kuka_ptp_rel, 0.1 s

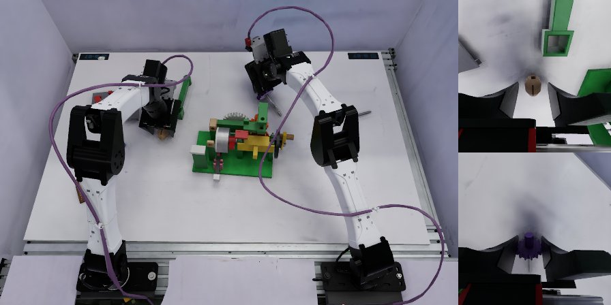R joints 19 155 146 -42 -9 -12, 598 -78 46, 52 36 -78, 57 -82 0, 48. L joints -10 125 94 -44 0 0, 440 235 21, 25 -4 -97, -16 -99 0, 61. Camera -155 3 955, 48 2 -88, 0 -100 -2

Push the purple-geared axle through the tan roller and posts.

R: PTP_REL {A1 -0.03, A2 -0.20, A3 -0.37, A4 0.35, A5 0.05, A6 -0.07}
R: GRIP(4.3)
L: PTP_REL {A1 -0.16, A2 -0.33, A3 -0.59, A4 0.60, A5 -0.35, A6 -0.07}
L: GRIP(20.3)
